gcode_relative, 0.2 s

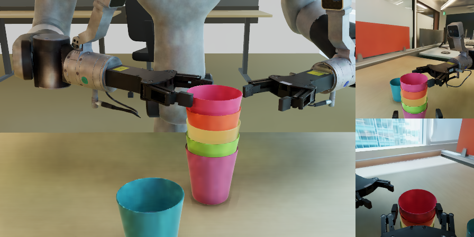R 334 19 163, 43 90 -8, 90 -43 0, 69. L 285 136 141, 56 -82 -8, -82 -57 3, 69. Camera 848 -1 305, -94 0 -34, 0 100 0

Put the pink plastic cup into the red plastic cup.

T1 G91 G1 X-4.5 Y-8.2 Z0.5 A0.0 B0.0 C0.0 S69.4
T2 G91 G1 X0.0 Y0.0 Z0.0 A0.0 B0.0 C0.0 S69.4
